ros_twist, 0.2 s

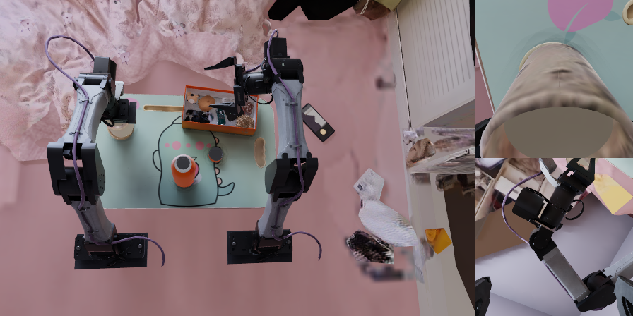R 398 -60 314, 1 95 -31, -87 -15 -48, 89. L 386 224 86, -1 -1 -100, -1 -100 1, 89. Camera 8 -3 1164, 23 -13 -96, -3 -99 13

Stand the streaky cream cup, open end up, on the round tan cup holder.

right_twist: {linear: {x: 0.000, y: 0.000, z: 0.000}, angular: {x: 0.00, y: 0.00, z: 0.00}}
right_gripper: {position: 0.090}
left_twist: {linear: {x: 0.000, y: 0.001, z: 0.042}, angular: {x: 0.00, y: -0.03, z: 0.00}}
left_gripper: {position: 0.090}
